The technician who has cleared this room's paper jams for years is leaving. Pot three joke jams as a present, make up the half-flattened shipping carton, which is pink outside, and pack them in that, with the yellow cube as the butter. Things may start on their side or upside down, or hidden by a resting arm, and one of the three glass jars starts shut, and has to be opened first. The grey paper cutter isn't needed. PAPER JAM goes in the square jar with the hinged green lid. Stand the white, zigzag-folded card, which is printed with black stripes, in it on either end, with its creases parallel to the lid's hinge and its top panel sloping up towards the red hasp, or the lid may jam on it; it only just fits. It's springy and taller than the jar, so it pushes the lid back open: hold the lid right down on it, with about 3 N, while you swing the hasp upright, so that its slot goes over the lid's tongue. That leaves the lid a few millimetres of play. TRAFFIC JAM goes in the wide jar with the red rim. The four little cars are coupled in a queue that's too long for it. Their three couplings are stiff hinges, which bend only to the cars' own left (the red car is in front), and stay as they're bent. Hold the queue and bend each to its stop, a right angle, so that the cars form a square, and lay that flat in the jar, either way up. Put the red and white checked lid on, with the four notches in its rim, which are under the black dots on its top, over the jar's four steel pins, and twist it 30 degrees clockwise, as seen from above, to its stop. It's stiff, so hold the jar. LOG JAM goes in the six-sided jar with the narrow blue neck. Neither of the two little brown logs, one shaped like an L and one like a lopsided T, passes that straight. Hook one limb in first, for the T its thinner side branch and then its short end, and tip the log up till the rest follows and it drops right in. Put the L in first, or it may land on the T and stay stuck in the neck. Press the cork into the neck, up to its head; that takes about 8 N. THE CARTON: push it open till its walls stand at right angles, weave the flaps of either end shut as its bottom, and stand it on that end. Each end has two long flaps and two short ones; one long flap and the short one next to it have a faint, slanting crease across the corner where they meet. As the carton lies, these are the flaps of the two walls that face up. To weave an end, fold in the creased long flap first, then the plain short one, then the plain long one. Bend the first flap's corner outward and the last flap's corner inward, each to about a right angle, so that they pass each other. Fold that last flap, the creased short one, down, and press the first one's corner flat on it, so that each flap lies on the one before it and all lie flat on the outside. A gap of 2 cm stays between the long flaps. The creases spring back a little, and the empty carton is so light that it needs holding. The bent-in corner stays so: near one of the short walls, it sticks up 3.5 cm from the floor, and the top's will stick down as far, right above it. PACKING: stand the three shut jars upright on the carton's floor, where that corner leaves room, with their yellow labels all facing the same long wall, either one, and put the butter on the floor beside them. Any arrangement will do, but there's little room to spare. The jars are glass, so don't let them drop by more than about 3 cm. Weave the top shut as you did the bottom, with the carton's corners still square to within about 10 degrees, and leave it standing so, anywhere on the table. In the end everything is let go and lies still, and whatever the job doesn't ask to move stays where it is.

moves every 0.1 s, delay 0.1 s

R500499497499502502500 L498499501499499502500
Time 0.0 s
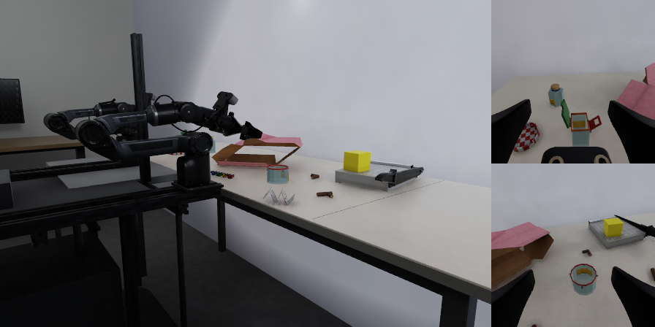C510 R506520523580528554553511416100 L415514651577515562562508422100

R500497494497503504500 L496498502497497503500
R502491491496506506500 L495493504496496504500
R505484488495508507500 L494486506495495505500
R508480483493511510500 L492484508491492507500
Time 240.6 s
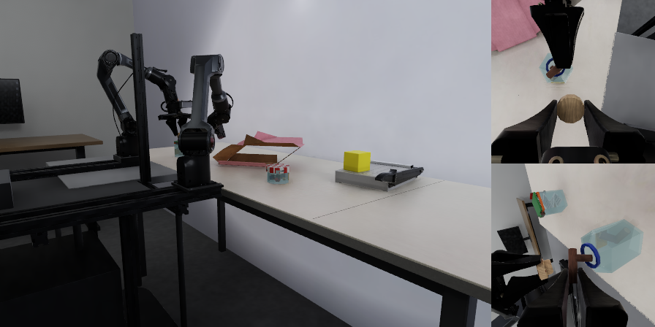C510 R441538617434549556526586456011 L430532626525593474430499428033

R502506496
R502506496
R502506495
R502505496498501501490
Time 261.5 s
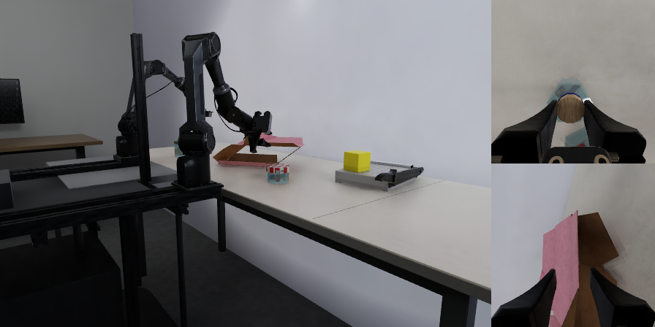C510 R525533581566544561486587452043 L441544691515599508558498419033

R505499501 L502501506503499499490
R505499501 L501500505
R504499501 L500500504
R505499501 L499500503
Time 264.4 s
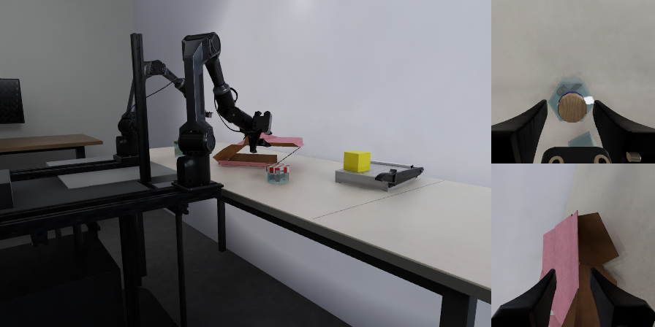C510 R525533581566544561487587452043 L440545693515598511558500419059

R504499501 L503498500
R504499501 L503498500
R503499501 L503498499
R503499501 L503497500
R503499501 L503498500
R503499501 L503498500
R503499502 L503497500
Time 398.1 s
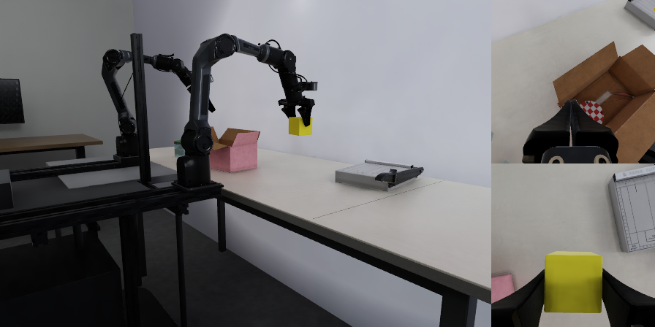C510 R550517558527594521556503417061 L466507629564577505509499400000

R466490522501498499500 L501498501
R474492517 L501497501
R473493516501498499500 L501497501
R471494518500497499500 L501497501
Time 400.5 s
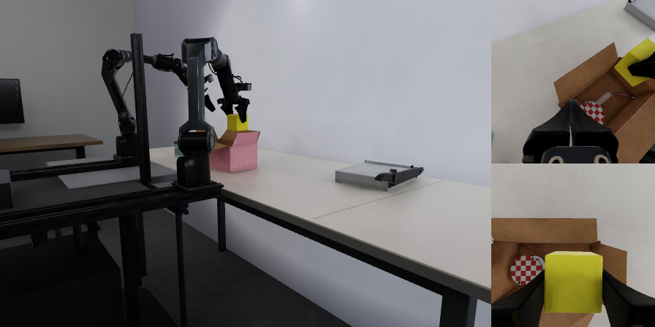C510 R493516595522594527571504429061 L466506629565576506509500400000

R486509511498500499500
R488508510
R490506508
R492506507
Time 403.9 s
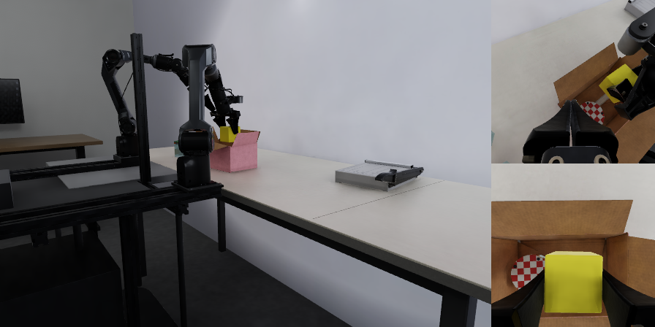C510 R486530600525594523568500427061 L466506629565576506509500400000

R500525505
R501525506
R502524507
R502524508
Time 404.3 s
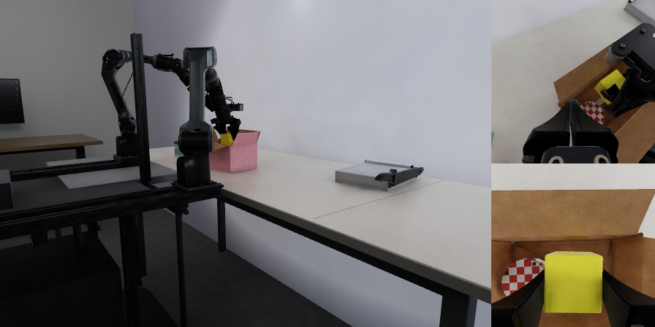C510 R486538602525594523568500427061 L466506629565576506509500400000

R502523509
R502522509
R502521508
R502514505
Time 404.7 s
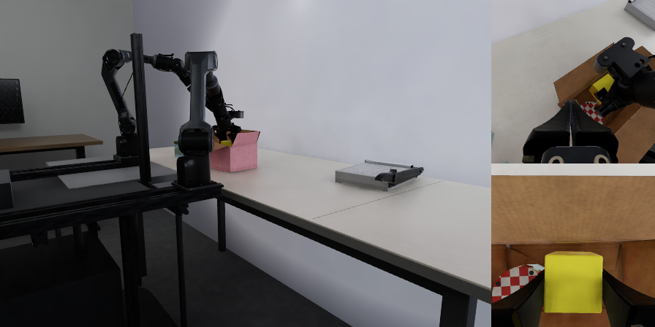C510 R487545605525594523569499427061 L466506629565576506509500400000

R502512505
R503511504
R503511504
R502508503
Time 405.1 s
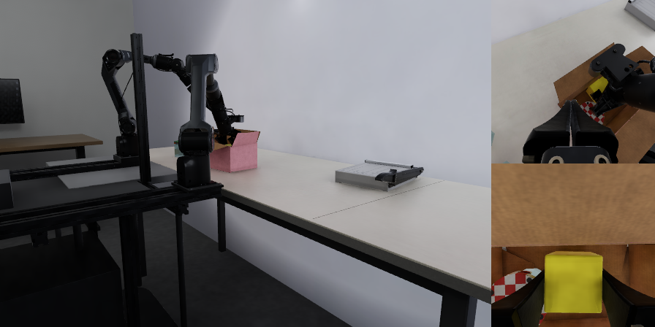C510 R487549606525594523569500428061 L466506629565576506509500400000

R503507503
R503507503
R503506502
R503505503
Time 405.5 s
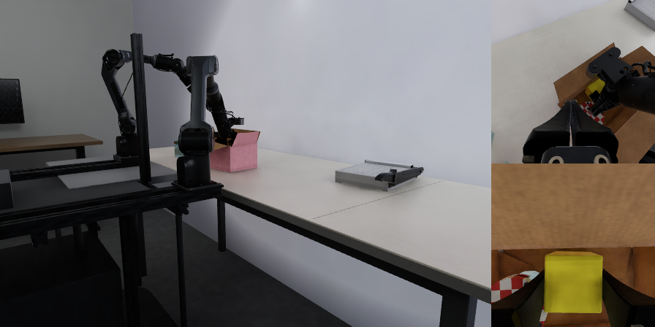C510 R487551607525594522569499428061 L466506629565576506509500400000

R503506503
R503505502
R503503502
R503501501
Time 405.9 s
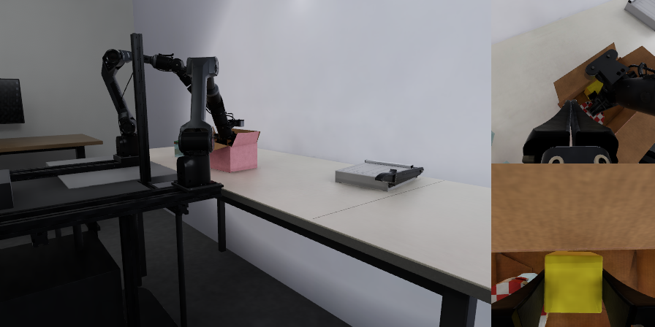C510 R487552607525594522569499428061 L466506629565576506509500400000

R503500501
R503500501
R503500501
R503500501
R503500501
R502501500
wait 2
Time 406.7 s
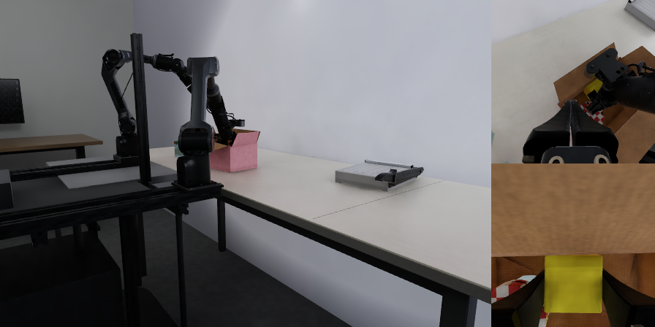C510 R488552608525594524569500427061 L466506629565576506509500400000

hold
hold
hold
hold
hold
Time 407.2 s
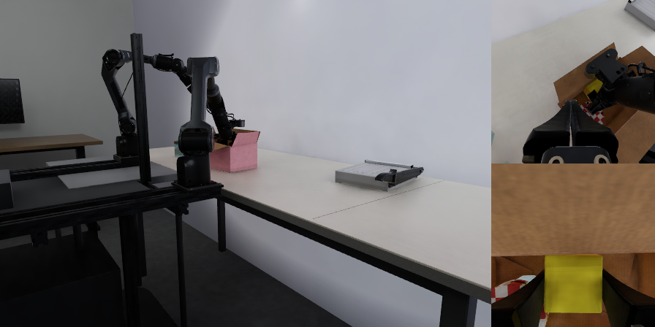C510 R488553607524594523569500427061 L466506629565576506509500400000

hold
hold
R500499500500500501514
R500499500500500501511
R500499500500500500505
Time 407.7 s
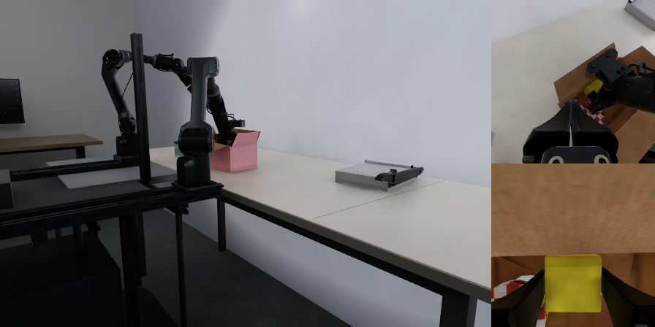C510 R488553607525594523568500427072 L466506629565576506509500400000

R498499501
R498499501
R498499501
R498499501
R498499501
R498499501
R498499501
R498499501
R498499501
R498499501
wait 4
R500494499 L497503508501500502514
R500488499 L493506515502501503508
R499481496 L488510526504502506512
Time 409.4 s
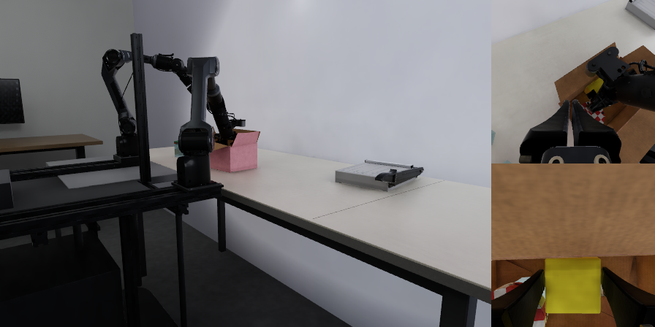C510 R488552608525594523568500427072 L465506631564577507509501400009

R498476494 L484514531504502508508
R497479493 L484515527503502508505
R497478491 L484517528502503508515
R496477488 L483520530501503509515
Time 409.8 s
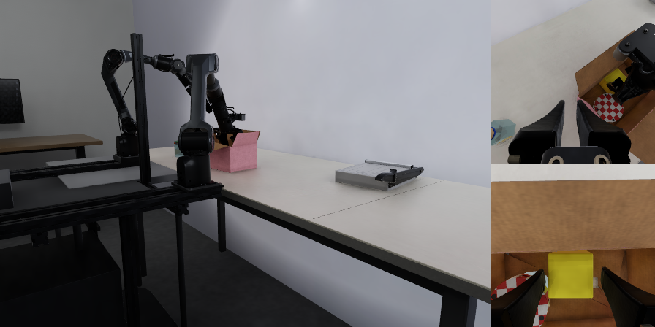C510 R488545606525594524568501427072 L461508642559580510508507401022

R495475486 L481523533500503510507
R496475486 L480524533499503510514
R496477487 L481523533498504509514
R497478488 L483521532498504508507
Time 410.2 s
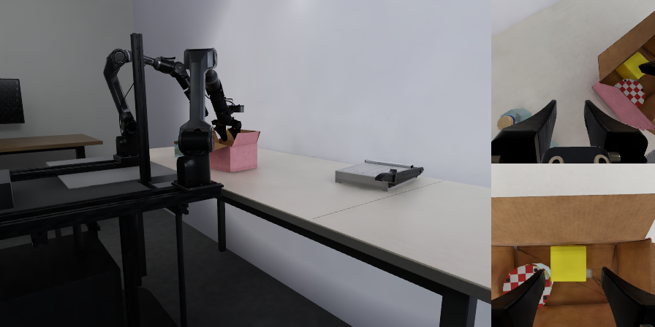C510 R487536603525594525568501427072 L454514654551586510505508400041

R497481491 L484519533497504506514
R498482495 L484518533496504505514
R498486497 L484517531496504504507
R499491498 L485517530496505502505
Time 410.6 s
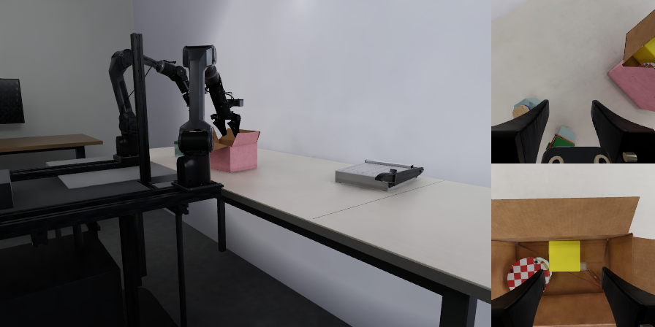C510 R486530601525594523568500426072 L448519666546589507502507400055

R499495498 L484517531495505501505
R499497498 L486516529495505500500
R499498499 L486516529495505499500
R499498499 L487515527496506498500
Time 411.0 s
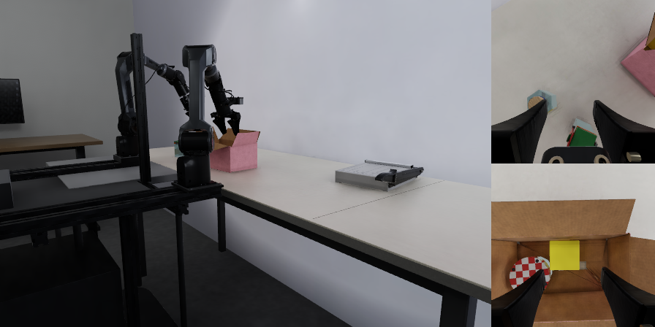C510 R486529600525594523568500426072 L442523677546589502498503400059

R499498499 L489514524496505498500
R499498499 L493511515496504498500
R500498499 L495510510496504498500
R499498499 L496509509497504498500
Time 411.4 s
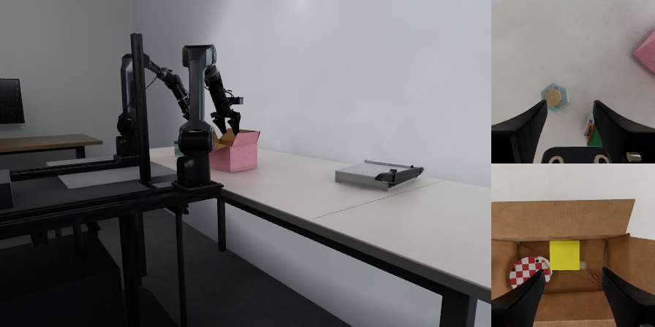C510 R486529600525594523568500427072 L438526685547588499494502400059

L496508509497503497500
L496508508497502497500
L498506505497502498500
L499506503497502498500
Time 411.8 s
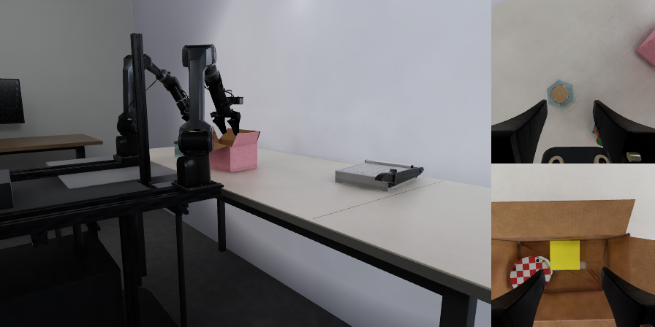C510 R486529600525594524568501427072 L437528689549587498492502400059

L499506503497502498500
L498506504497502498500
L498507504497502498500
L499506502497502498500
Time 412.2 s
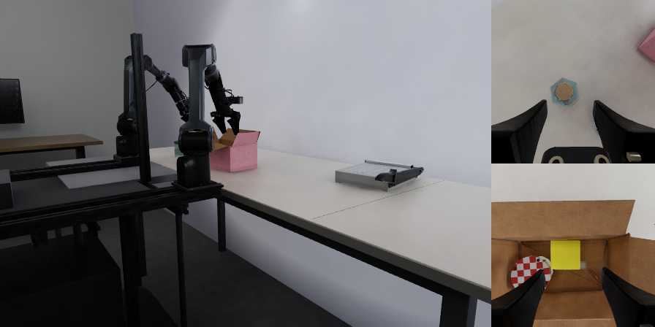C510 R486529600524594524568501427072 L435528691550587497490502401059

L501505499497501499500
L502504498497501499500
L502503497497501499500
L502504497497501499500
